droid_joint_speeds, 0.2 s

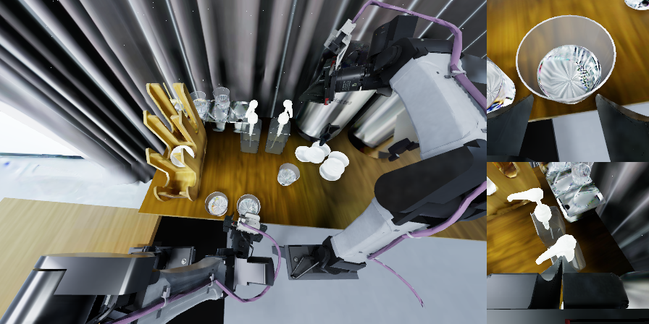R joints -9 111 118 -56 -60 -45, 464 -212 310, 45 81 -38, 87 -50 -1, 0. L joints -92 105 37 2 -68 -58, 138 -17 23, 92 -18 -34, -23 -97 -10, 86. Camera 54 -10 586, 51 -1 -86, -1 -100 0

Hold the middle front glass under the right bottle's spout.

[0.00, 0.00, 0.00, 0.00, 0.00, 0.00, 1.00, -0.10, -0.55, 0.27, -1.05, -0.03, -0.24, 0.01]
